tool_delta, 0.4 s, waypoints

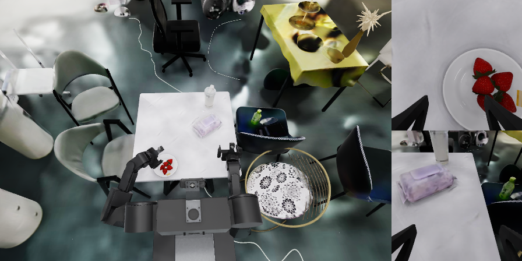R 207 1182 602, -4 36 93, 100 1 4, 99. L -220 1209 542, 37 80 46, 58 18 -79, 64. Camera 1307, 1 85 52, 100 -1 0

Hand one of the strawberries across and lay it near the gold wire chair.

L500519511462474543480
